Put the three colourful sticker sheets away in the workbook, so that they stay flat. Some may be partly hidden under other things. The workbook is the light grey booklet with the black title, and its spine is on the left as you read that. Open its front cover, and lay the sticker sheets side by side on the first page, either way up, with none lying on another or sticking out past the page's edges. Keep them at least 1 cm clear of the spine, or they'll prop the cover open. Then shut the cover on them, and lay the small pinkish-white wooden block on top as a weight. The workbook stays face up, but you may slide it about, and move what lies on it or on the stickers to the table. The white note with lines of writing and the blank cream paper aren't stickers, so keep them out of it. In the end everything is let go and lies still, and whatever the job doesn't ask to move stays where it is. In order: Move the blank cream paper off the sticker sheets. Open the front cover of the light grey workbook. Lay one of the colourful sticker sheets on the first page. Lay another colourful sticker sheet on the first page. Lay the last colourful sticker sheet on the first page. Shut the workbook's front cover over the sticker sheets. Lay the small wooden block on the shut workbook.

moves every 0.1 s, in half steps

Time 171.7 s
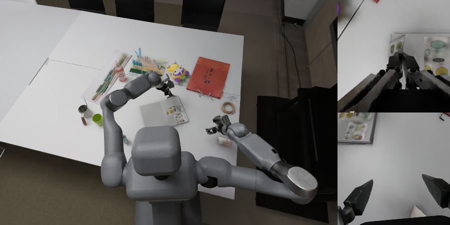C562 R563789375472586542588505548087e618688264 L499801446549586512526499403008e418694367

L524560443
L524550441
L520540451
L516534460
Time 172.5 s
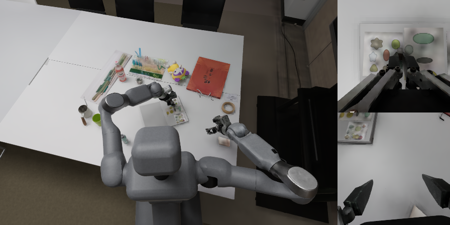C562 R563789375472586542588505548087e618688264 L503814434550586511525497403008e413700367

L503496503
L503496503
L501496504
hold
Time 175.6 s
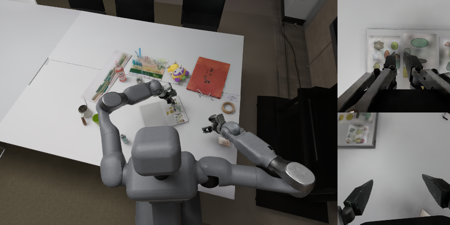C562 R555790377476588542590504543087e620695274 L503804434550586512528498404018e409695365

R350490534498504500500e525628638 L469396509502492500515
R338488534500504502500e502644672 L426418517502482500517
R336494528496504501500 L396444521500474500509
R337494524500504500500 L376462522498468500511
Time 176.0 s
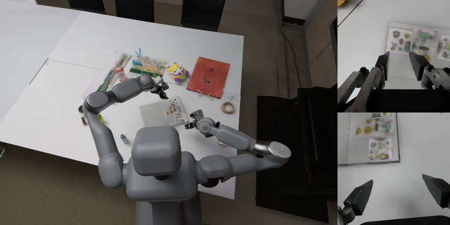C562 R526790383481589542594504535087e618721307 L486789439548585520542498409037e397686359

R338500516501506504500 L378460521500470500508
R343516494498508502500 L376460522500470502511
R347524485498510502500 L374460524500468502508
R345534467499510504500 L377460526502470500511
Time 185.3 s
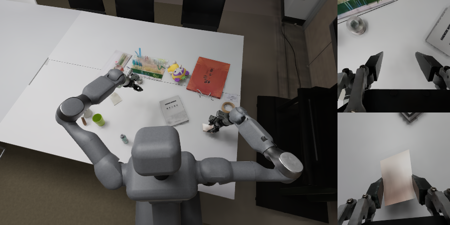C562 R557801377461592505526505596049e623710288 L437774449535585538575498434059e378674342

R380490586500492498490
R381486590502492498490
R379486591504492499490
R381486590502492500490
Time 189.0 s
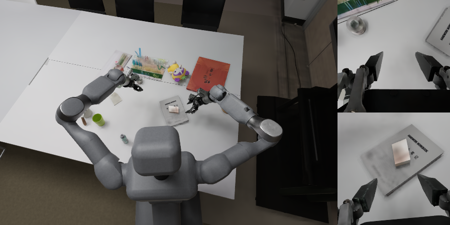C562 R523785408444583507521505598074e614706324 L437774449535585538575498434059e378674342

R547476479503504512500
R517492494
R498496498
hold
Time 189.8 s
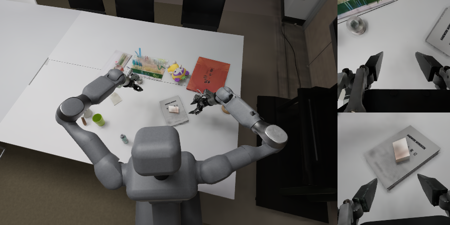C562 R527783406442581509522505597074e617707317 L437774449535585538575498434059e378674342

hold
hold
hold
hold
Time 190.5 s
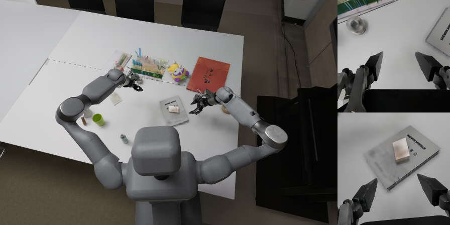C562 R527783406442581509522505597074e617707317 L437774449535585538575498434059e378674342

done
